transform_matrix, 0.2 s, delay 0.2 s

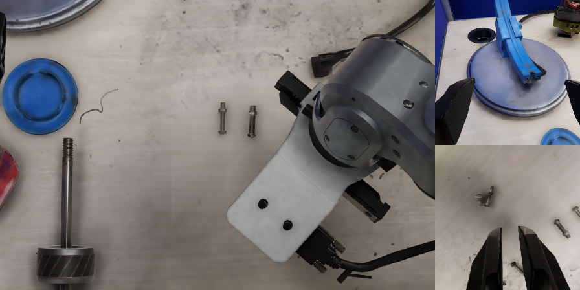R 186 -40 40, -25 18 -95, 64 77 -2, 12. L 286 224 92, 93 -21 -31, -22 -98 2, 82. Camera 172 -2 694, 5 4 -100, 5 -100 -4
right matrix: -0.729 0.637 -0.248 0.186 0.611 0.770 0.183 -0.040 0.308 -0.018 -0.951 0.040; gripper: 0.012
left matrix: 0.309 -0.219 0.925 0.286 -0.050 -0.975 -0.215 0.224 0.950 0.020 -0.313 0.092; gripper: 0.082

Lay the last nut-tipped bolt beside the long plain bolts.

right matrix: -0.954 -0.123 -0.272 0.179 -0.116 0.992 -0.042 -0.038 0.275 -0.009 -0.961 0.041; gripper: 0.013
left matrix: 0.309 -0.221 0.925 0.286 -0.049 -0.975 -0.216 0.223 0.950 0.021 -0.312 0.092
